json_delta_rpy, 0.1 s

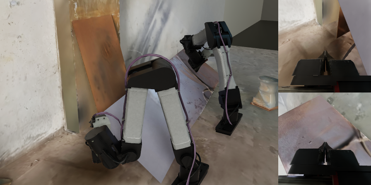R 319 -633 92, -14 -73 -67, -73 53 -43, 0. L 339 278 45, 82 -54 -20, -55 -83 1, 0. Camera -260 922 631, 50 -78 -39, -84 -54 -1

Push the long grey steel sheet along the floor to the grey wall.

{"right": {"position": {"x": 1.1, "y": -0.5, "z": -0.2}, "rotation": {"roll": -0.1, "pitch": -0.2, "yaw": 0.1}}, "left": {"position": {"x": 0.3, "y": -1.3, "z": -0.2}}}
